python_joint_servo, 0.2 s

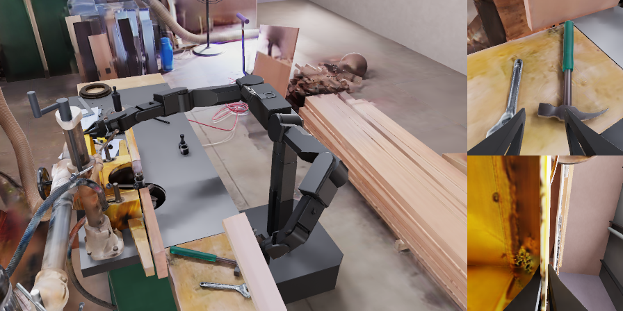R joints -90 0 76 -26 9 13 21, 927 -45 346, 99 10 -13, 13 0 99, 5. L joints 13 -94 -50 65 70 -47 15, 450 605 97, 73 -36 -58, -45 -90 -1, 44. Torso joints 100. Base. Camera 828 1561 1249, -27 -78 -56, -94 33 0
right.servo_j([-1.566, -0.001, 1.328, -0.460, 0.163, 0.225, 0.359])
right.gripper.move(0.005)
left.servo_j([0.225, -1.642, -0.878, 1.143, 1.219, -0.819, 0.265])
left.gripper.move(0.044)
torso.move(0.100)
base.move(0.000, 0.000, 0.000)

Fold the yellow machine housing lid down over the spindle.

right.gripper.move(0.000)
left.servo_j([0.225, -1.642, -0.878, 1.143, 1.219, -0.819, 0.264])
left.gripper.move(0.045)
base.move(0.000, 0.000, 0.001)
